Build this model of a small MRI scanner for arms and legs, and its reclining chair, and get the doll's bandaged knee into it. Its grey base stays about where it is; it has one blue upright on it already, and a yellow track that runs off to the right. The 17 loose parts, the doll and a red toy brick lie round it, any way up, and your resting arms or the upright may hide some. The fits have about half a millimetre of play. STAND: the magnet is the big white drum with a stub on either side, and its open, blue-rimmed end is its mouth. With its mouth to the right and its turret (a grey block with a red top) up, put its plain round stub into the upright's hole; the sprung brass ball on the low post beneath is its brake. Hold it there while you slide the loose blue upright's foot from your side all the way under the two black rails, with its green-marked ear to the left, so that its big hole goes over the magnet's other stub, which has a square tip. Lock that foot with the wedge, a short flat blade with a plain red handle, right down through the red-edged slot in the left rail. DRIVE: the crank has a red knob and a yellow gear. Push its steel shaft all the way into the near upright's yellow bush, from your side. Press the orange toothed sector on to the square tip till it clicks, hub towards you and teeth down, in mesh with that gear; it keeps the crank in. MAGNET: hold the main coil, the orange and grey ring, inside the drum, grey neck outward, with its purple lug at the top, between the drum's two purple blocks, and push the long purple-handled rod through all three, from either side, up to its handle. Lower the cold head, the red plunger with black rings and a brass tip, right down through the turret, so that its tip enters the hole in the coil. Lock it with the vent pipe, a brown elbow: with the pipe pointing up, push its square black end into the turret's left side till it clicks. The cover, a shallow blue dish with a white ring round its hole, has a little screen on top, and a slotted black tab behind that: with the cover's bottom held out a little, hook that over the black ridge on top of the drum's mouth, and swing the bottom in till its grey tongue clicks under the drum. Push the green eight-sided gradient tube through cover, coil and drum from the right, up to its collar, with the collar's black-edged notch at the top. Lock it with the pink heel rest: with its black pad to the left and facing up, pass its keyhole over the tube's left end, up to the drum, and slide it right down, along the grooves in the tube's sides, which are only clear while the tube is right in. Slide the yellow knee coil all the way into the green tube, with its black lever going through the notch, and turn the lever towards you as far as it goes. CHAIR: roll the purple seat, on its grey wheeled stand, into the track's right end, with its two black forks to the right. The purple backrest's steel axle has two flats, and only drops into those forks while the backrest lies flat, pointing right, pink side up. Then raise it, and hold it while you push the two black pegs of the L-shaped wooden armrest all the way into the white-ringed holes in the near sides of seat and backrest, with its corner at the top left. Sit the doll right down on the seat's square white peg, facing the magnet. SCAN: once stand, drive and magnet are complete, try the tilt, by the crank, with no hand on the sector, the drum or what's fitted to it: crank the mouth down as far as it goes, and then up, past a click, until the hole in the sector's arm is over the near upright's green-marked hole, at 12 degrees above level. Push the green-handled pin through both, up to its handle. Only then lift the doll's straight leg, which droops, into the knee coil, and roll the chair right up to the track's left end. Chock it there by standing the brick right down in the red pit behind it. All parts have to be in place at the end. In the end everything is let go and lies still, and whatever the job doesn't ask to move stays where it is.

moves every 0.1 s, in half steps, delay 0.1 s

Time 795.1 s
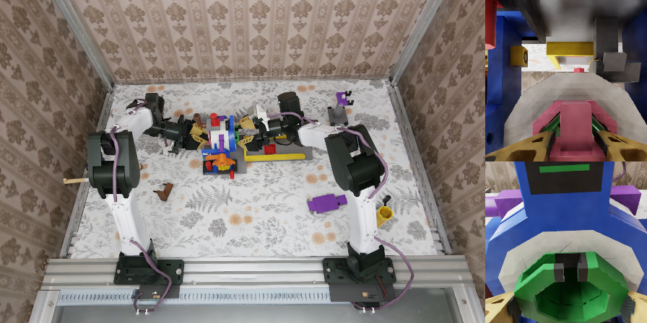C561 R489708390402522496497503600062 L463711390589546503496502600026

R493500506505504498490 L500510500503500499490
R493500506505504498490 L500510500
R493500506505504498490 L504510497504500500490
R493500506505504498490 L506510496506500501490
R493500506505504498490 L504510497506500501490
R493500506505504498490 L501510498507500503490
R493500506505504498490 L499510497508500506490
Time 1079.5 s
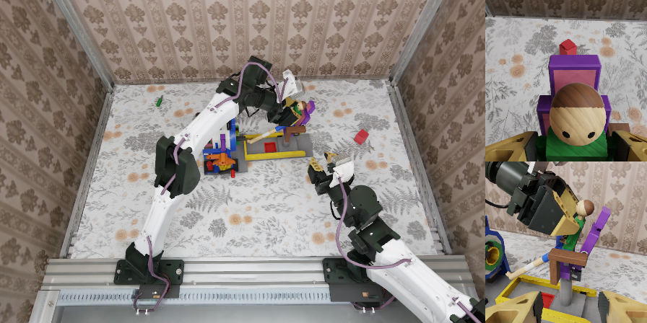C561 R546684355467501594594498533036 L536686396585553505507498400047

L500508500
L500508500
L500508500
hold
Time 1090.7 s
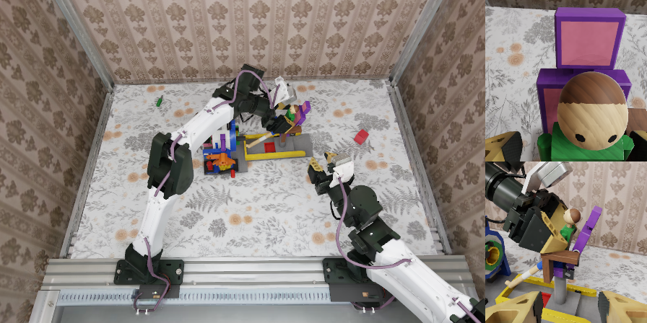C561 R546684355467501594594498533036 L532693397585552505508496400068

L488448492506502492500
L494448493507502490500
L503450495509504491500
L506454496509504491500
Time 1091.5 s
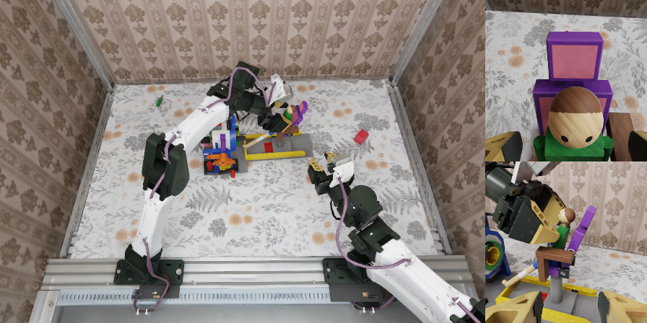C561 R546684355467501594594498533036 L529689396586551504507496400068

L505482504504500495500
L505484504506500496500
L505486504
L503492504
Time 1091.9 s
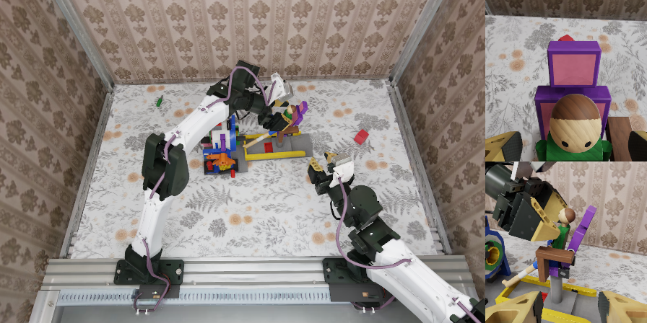C561 R546684355467501594594498533036 L529688396587550504507497400068

hold
hold
L502504501
L500504500
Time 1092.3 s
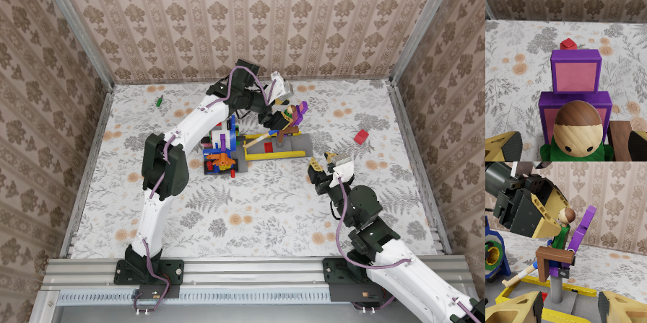C561 R546684355467501594594498533036 L530686396587549505507498400068

L500504500
L500504500
L500504500
L500504500
L500504500
hold
R481510498492502503500 L479488501496490503500
R463522498484504506500 L460470501496482505500
R445534500475508506500 L437456497494474508500
R446536507472518509500 L421454498493468510500
R448518511476526513500 L413466501490464513500
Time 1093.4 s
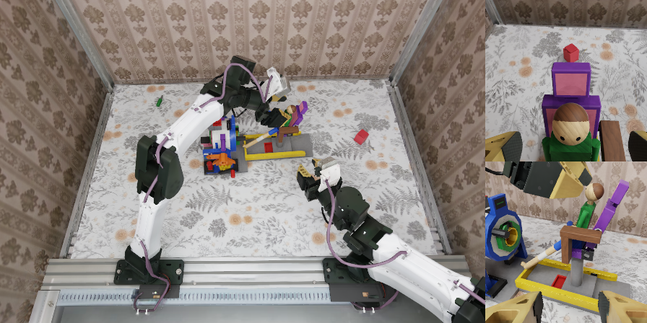C561 R537691353462513592592499538036 L526678395587548510512500401068

R450508512482530516500 L410488497483462516500
R449504514486532515500 L410504493481460517500
R447508515486532515500 L408512489478460518500
R468494516492528516500 L428522493479468517500
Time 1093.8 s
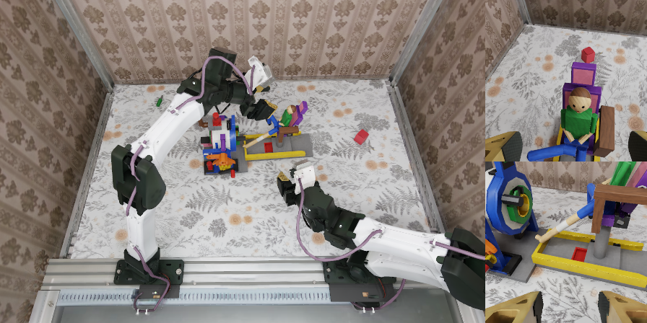C561 R525700352468528590594502533036 L514667393584549524526501404068

R465496514496528514500 L428518493482468516500
R457508511496528509500 L425524486480466515500
R437524506492526503500 L412526480477462516500
R456516508494524504500 L425522486481466513500
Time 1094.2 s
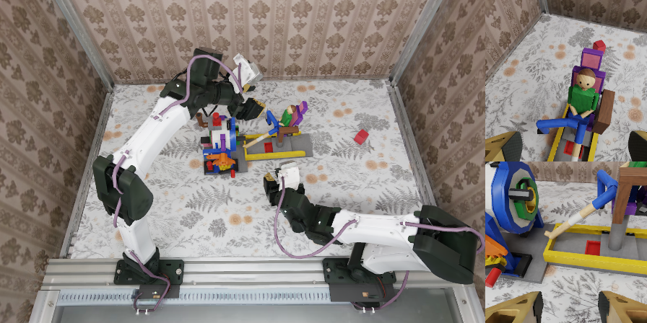C561 R515703352474533591596506526036 L504663391579552533538499408068

R461518508497524501500 L424516484483466512500
R457526506499526497500 L421524480483464512500
R443540504499524493500 L410532475480460515500
R459532503499522493500 L424530482481466513500
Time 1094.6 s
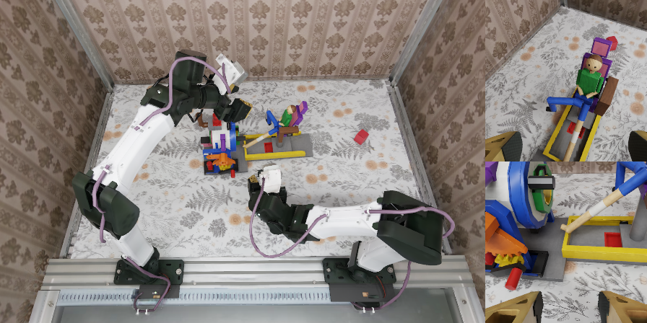C561 R503709352480536591598507519036 L493658386572554543552498415068

R463530504503522493500 L424528479483466512500
R463528504507522490500 L426538478481466511500
R456534504508518488500 L424546477481466513500
R468532502509516486500 L430540480481468511500
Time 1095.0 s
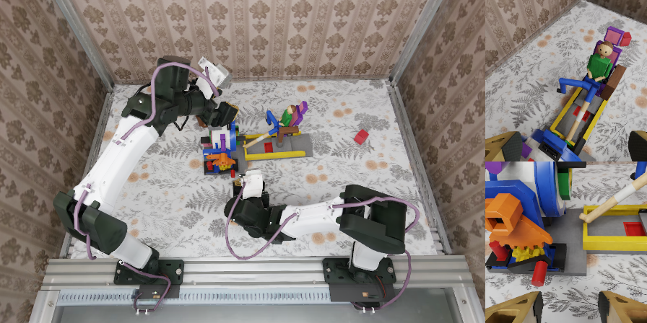C561 R494713352484536592599506514036 L484656382567555550561498421068

R488518506507516490500 L449540491484474510500
R492514507509516491500 L455544492484476510500
R493514506509514491500 L459548494484478510500
R489518504510512489500 L459550494484480510500
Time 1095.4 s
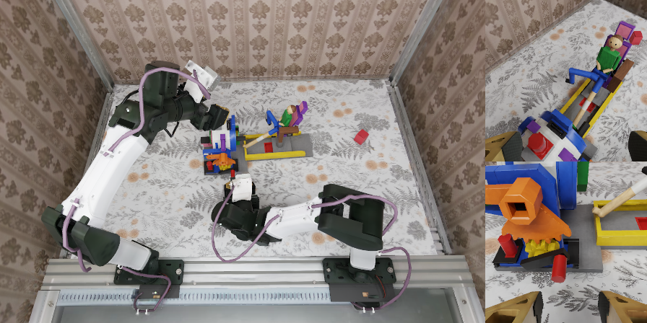C561 R489716352488535593599505511036 L479654379562556555568498426068

R492518503508510488500 L461544495485480508500
R494514504509510491500 L464542496485482508500
R494510504509510491500 L466542497485482508500
R494512504509510491500 L466544497485482508500
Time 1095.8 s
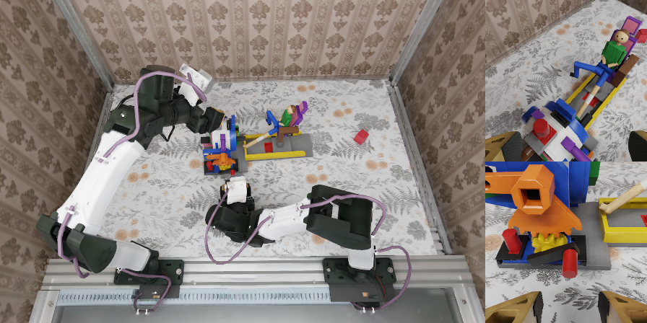C561 R486718351489533594599502511036 L475654377559556558571497430068

R491510505508510493500 L467546495485482508500
R496510505508510493500 L470546497487484509500
R502506505508510493500 L475544501487488509500
R507506503508510493500 L478544505487488509500
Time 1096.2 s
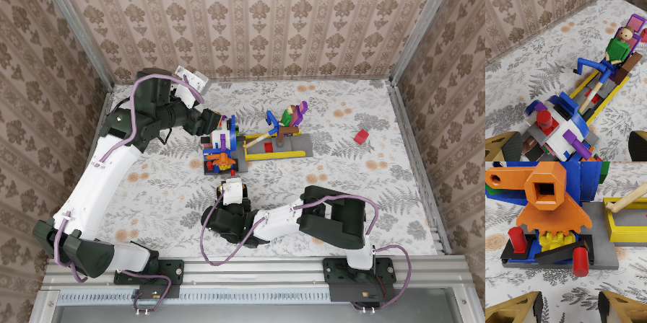C561 R484719351490532594599502510036 L473654376557557559573497432068

R509504504505510494500 L480544506487490509500
R507506503505508494500 L482544505487490509500
R507506503505508494500 L482544505488490507500
R508508502504506491500 L487538505488492507500
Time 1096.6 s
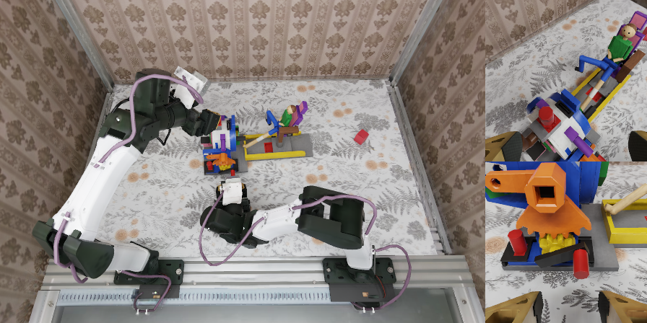C561 R484719352491531595600502508036 L472655376556558559574497433068

R508506502503504493500 L491528505491494505500
R506502501 L496514505495496502500
L500510504
L500508504
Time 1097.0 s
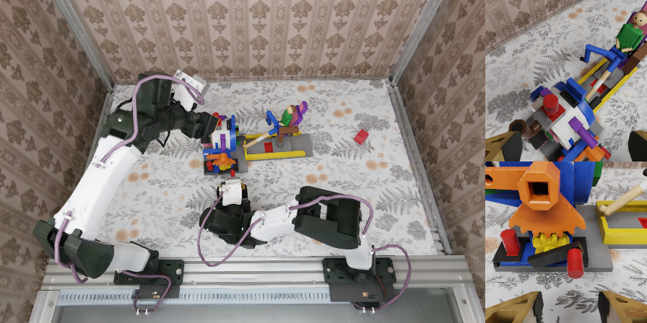C561 R485720352494529595600499506036 L470658376552561559577496436068

L503508504
L503508504
L503506504
L503506504
L504504502
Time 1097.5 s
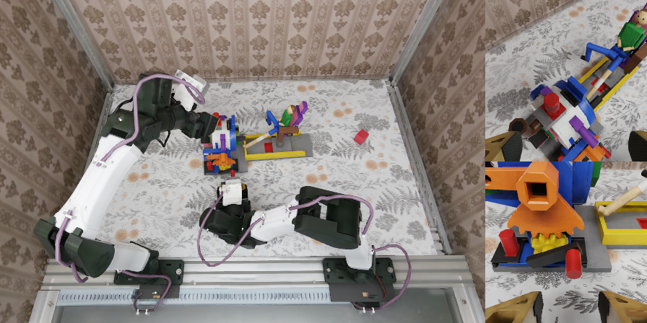C561 R485719352495529595600499506036 L470659376552562559577496436068

hold
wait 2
R506506512
R511512523500502500500
R510516536
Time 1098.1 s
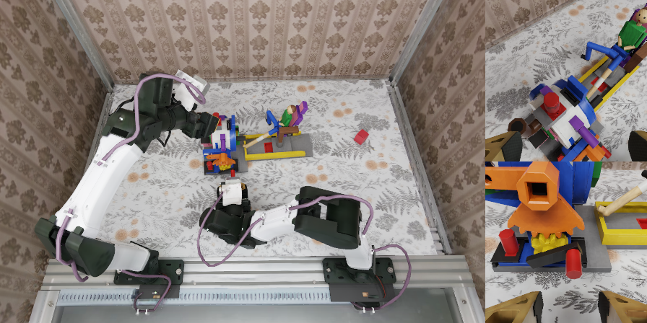C561 R485719352495529596600498506036 L470660376552562558577496436068

R510522545
R508520535
R501518531
R496516527498494504500
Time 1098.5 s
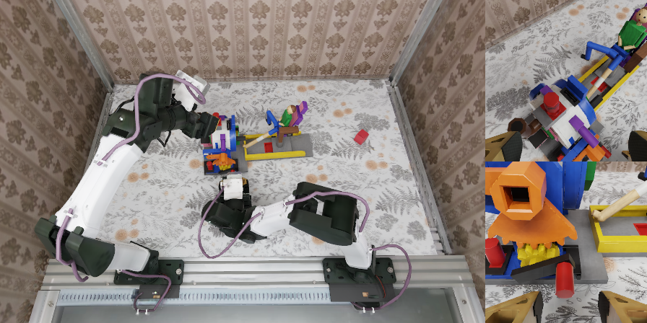C561 R486721357497528596600497503036 L470660376552562558577496436068

R497516530498494504500
R498516528498496504500
R498514523498496504500
R497514521498494504500
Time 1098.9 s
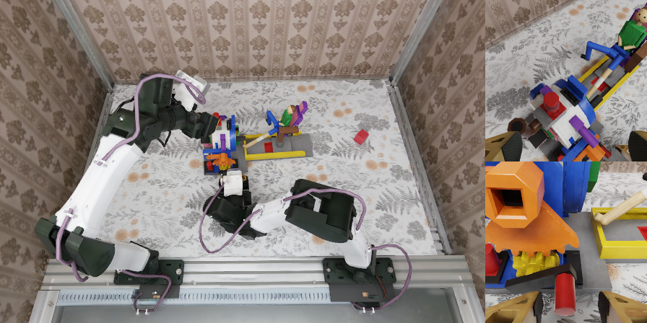C561 R486722361497528596600497504036 L470660376552562558577496436068

R496512522498494504500
R497510525497496505500
R498508519497496505500
R494506513497496505500
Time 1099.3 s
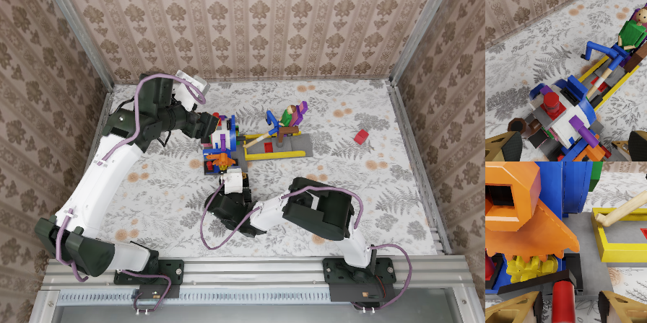C561 R486724363497528596600496504036 L470660376552562558577496436068

R492504507497496505500
R492504507497496505500
R492502507497496505500
R492502507497496505500
R495500506499496506500
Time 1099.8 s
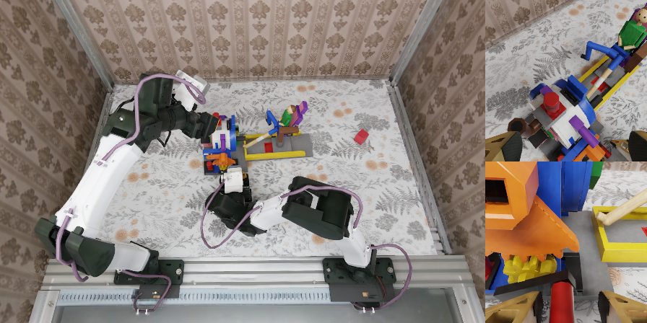C561 R486724364497529596600496505036 L470660376552562558577496436068

R496500505
hold
hold
R503504499
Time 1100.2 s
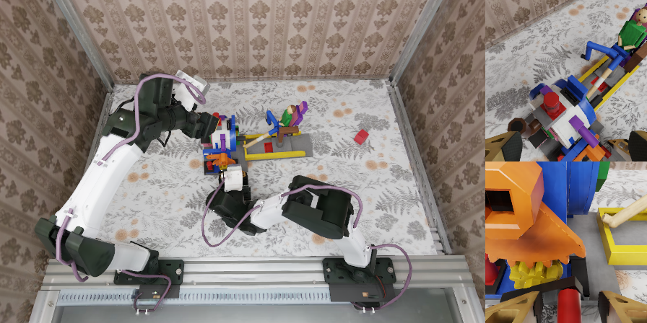C561 R485724365494529596600499506036 L470660376552562558577496436068

R504504500
R505504498
R505504498
R505504498
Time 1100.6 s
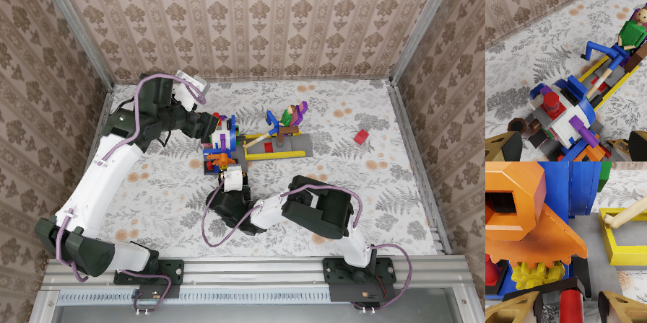C561 R485724365494528596600499506036 L470660376552562558577496436068

R504502500
hold
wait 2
R500500500500500500495
R500500500500500500495
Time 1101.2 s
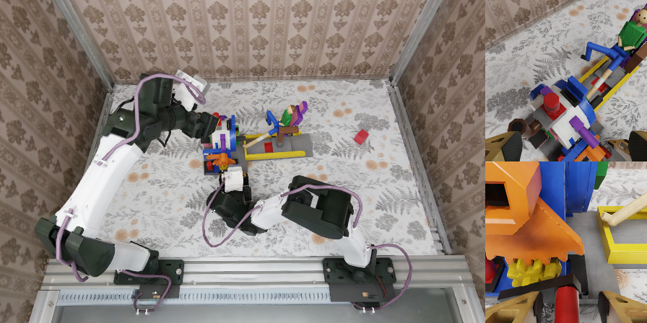C561 R486724365494529596600499506035 L470660376552562559577496436068

R500500500500500500495
R500500500500500500495
R500500500500500500495
R500500500500500500495
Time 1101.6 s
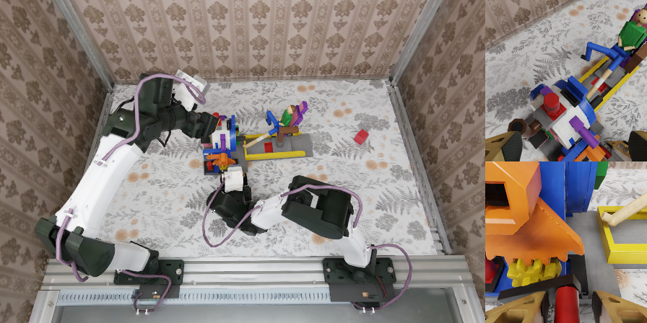C561 R486724365494529596600499506028 L470660376552562559577496436068

R500500500500500500495
R500500500500500500495
R500500500500500500495
R500500500500500500495
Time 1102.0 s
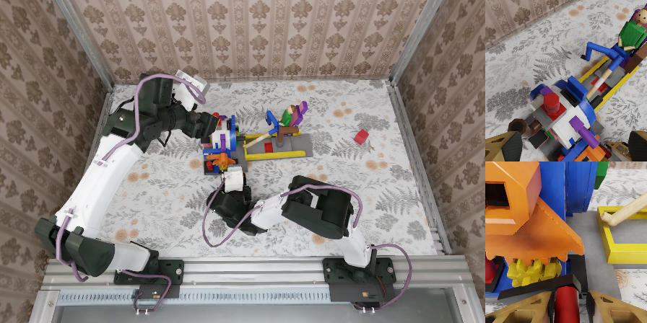C561 R486724365494529596600499506020 L470660376552562559577496436068

R500500500500500500495
R500500500500500500495
R502500501501502498495
R504500500501502498495
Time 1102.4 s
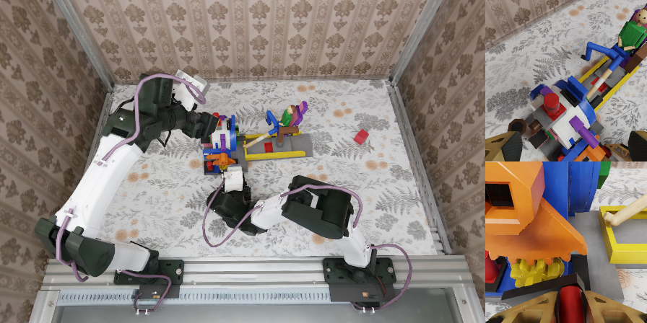C561 R485724365494529596600499507014 L470660376552562559577496436068

R504498500501502498495
R504500500501502498495
R504500500501502498509
hold
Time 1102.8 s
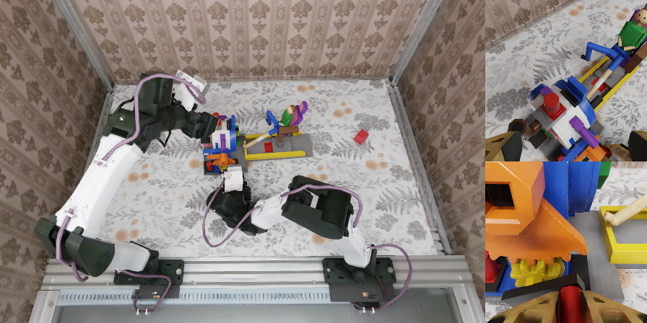C561 R485724365494529596600499507013 L470660376552562559577496436068

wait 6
R499494497
R496490494499500497500
R492486494
R487480494
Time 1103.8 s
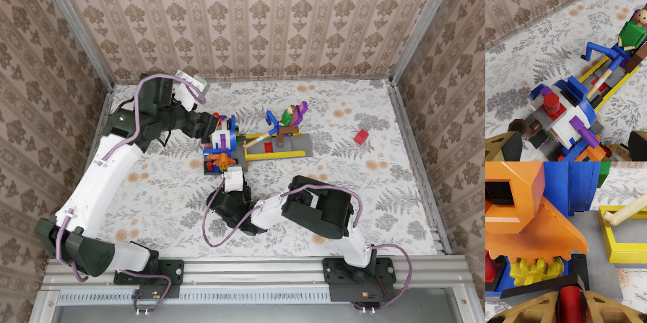C561 R485725364494529595600498507014 L470660376552562559577496436068

R484474497
R479470497
R475468497
R470466497503500508500
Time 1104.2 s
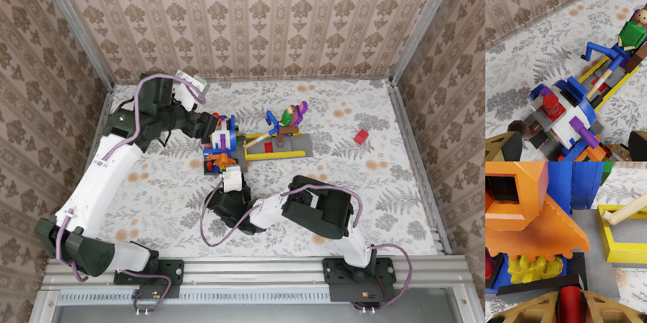C561 R485725364496530595600494506014 L470660376552562559577496436068

R464466496502500510500
R460468496503498512500
R464472496500498513500
R461478495500496513500
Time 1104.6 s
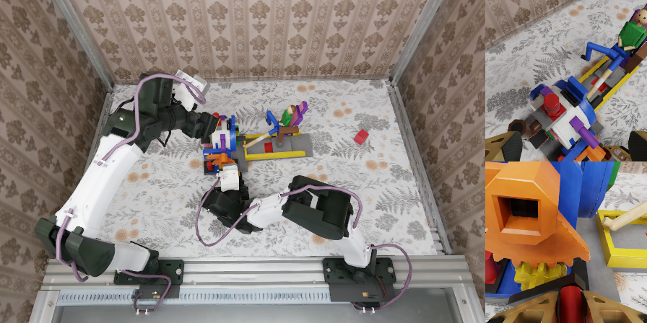C561 R484723364498530595600492505014 L470660376552562559577496436068

R456478495500496513500
R456478495501496516500
R458478495501496516500
R460480496500494518500
